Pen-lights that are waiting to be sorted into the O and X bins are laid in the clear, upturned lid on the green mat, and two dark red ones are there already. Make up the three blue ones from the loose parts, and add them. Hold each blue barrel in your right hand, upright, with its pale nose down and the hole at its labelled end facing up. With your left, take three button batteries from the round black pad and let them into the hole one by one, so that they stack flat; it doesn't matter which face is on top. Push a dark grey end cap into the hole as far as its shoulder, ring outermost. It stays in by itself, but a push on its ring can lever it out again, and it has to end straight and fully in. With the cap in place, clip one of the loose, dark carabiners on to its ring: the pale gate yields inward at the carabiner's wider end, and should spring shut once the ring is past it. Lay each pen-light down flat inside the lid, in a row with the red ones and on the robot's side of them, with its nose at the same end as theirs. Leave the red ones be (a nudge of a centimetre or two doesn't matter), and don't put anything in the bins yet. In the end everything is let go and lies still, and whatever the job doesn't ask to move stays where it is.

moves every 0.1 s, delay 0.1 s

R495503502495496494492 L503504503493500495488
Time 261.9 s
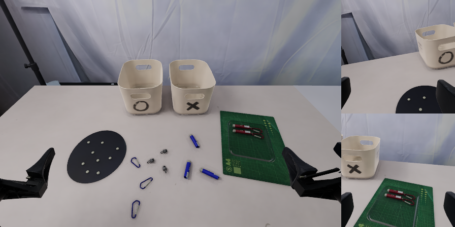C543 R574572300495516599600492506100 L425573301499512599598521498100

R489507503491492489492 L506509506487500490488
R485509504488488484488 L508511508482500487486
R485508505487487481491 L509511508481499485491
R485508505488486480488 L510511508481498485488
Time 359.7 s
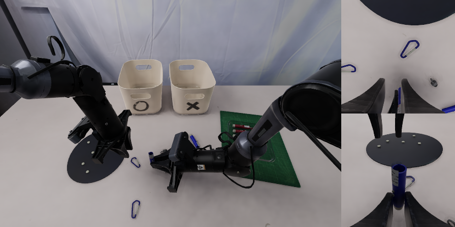C543 R488612316409536520521501598012 L471602315524597494523500597018

L472508499501501500500
L468509499
L462512498
L471509499501500500500
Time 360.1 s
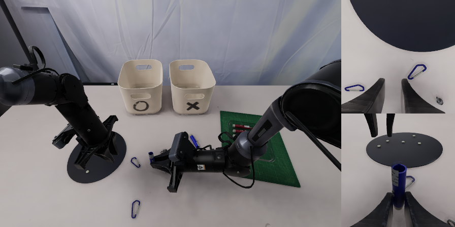C543 R488612316409536520521501598012 L461607314524597493524501597018

L471509499
L470510499500499500500
L468511498
L472510499500499500500
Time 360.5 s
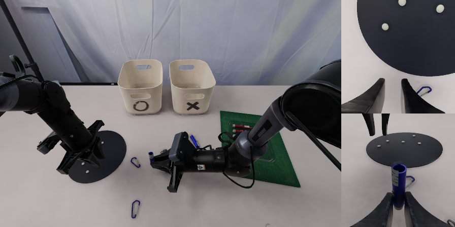C543 R488612316409536520521501598012 L450610313524597493523501597018

L482507499
L488509499
L491511499499499499500
L492512500
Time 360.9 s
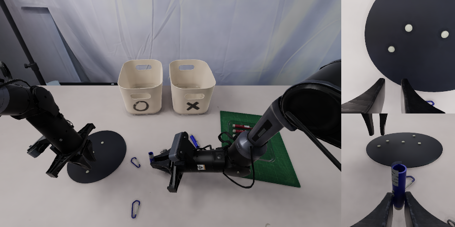C543 R488612316409536520521501598012 L444613312524597493522501598018

L493511500
L494509500
L495508500
L495508500
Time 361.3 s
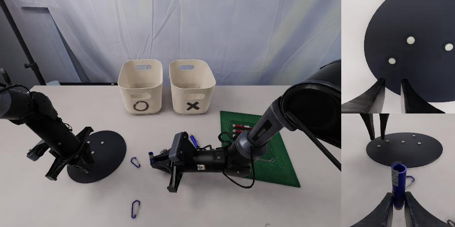C543 R488612316409536520521501598012 L442617312525597493521501598018

L495508499
L496506499
L497504500
L499502500
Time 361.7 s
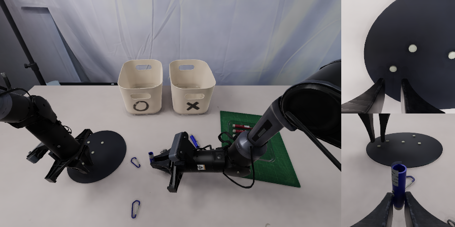C543 R488612316409536520521501598012 L441619312525597493522501598018

hold
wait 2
L499507498
L498514497
L498516498
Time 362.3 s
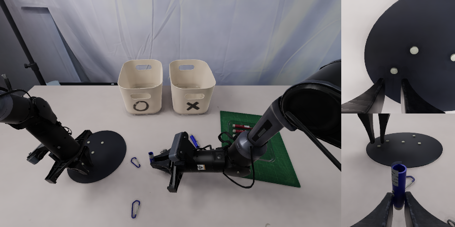C543 R488612316409536520521501598012 L440620312525597493521502598018

L499515500
L500509501
L500505501
L500505500499500500492
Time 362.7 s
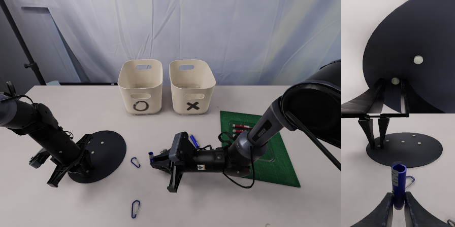C543 R488612316409536520521501598012 L440624311525596493521501598018

L500505499499500500492
L500505500500500500492
L500505501500500501495
L500505502500500501490
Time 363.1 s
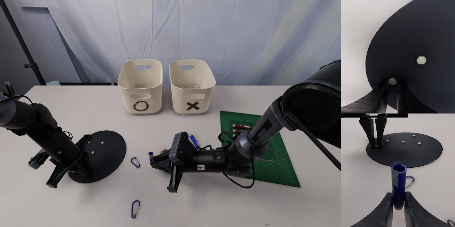C543 R488612316409536520521501598012 L440624311526596492521502598009

L500505503501500501492
L501492504501500501494
L501479504501500501494
L514469506501500501494
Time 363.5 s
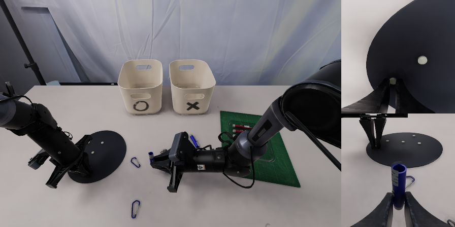C543 R488612316409536520521501598012 L440623311526596492521502598007

L526461506
L535465503
L538470502
L535475502
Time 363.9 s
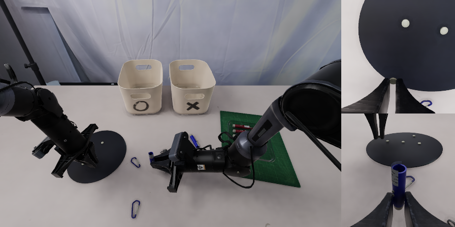C543 R488612316409536520521501598012 L448613313526597494521501598007

L535476502
L536476502
L535476502
L536475502
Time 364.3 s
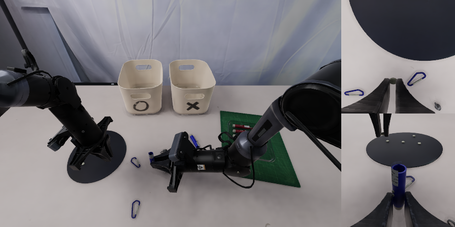C543 R488612316409536520521501598012 L460607314526596493521501598007

L536475503
L535476502
L536478501
L535482500
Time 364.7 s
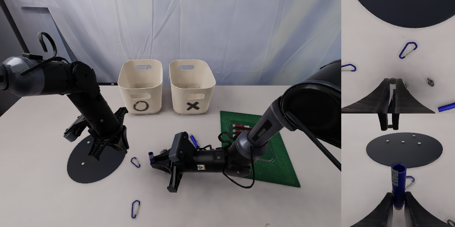C543 R488612316409536520521501598012 L473599316526596495521500598007

L533484499
L520489499
L517494497
L516498495
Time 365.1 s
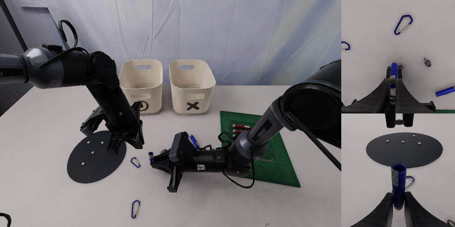C543 R488612316409536520521501598012 L483595316526596494521500598007

L517499495
L515498496
L513498498
L510500500
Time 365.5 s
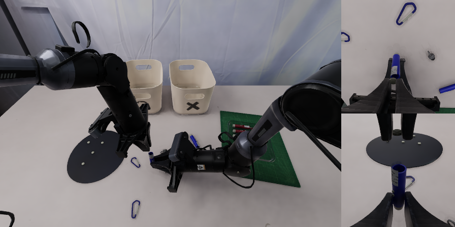C543 R488612316409536520521501598012 L488596314525597493521502598007

L508502501
L507503501
L506503501
L506503501
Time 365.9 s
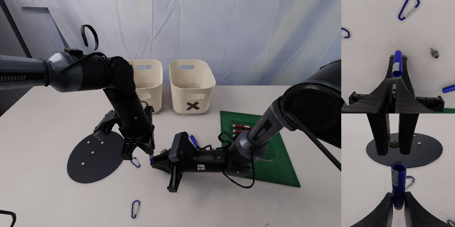C543 R488612316409536520521501598012 L490597313524597492521503598007

L504502501
L502500501
hold
hold
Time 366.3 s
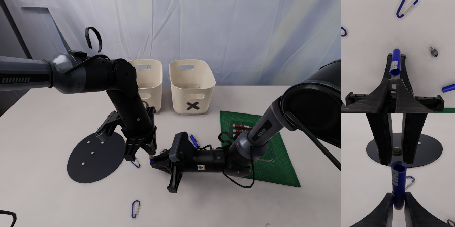C543 R488612316409536520521501598012 L491598314524597492521502598007

L501502501
L501505501
L501507501
L500508500
L500508500
L500505500
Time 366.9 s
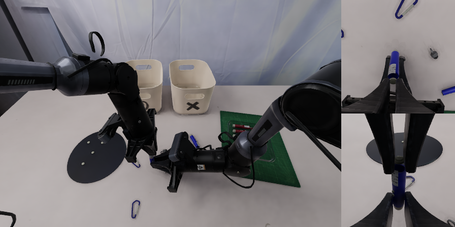C543 R488612316409536520521501598012 L492600314524597493521502598007

L501502500
hold
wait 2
L501500499500501500514
L500500500500501500507
